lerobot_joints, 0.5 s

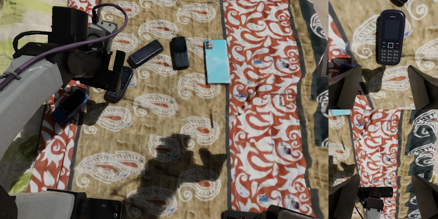R joints -12 86 110 -87 -5 -11, 277 -282 295, 45 -2 -89, -1 -100 2, 87. L joints -2 88 60 -33 6 11, 342 207 85, 48 -12 -87, -24 -97 -1, 77. Camera 57 -2 646, 35 6 -94, 8 -100 -4
{"right_j1.pos": -12.2, "right_j2.pos": 86.4, "right_j3.pos": 109.7, "right_j4.pos": -86.9, "right_j5.pos": -4.6, "right_j6.pos": -10.9, "right_grip.pos": 100, "left_j1.pos": -2.2, "left_j2.pos": 88.2, "left_j3.pos": 60.1, "left_j4.pos": -33.2, "left_j5.pos": 5.6, "left_j6.pos": 10.6, "left_grip.pos": 89}

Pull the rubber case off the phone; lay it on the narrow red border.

{"right_j1.pos": -12.2, "right_j2.pos": 86.4, "right_j3.pos": 109.7, "right_j4.pos": -86.9, "right_j5.pos": -4.6, "right_j6.pos": -10.9, "right_grip.pos": 100, "left_j1.pos": -2.6, "left_j2.pos": 89.9, "left_j3.pos": 58.6, "left_j4.pos": -30.1, "left_j5.pos": 6.5, "left_j6.pos": 11.4, "left_grip.pos": 89}
